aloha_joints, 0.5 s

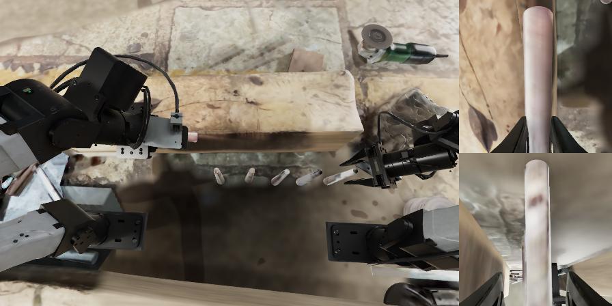R joints -27 111 35 -42 -34 48, 162 -286 -36, -10 67 -73, -99 -13 1, 45. L joints -32 69 40 -43 1 58, 208 178 80, 26 -18 -95, -96 -2 -26, 18. Camera 47 2 533, 27 3 -96, 4 -100 -2
[-0.559, 1.211, 0.704, -0.746, 0.010, 1.020, 0.18, -0.467, 1.934, 0.617, -0.736, -0.591, 0.832, 0.46]

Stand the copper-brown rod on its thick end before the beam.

[-0.907, 1.248, 0.725, -0.797, -0.363, 1.028, 0.00, -0.513, 1.902, 0.668, -0.832, -0.538, 0.768, 0.47]
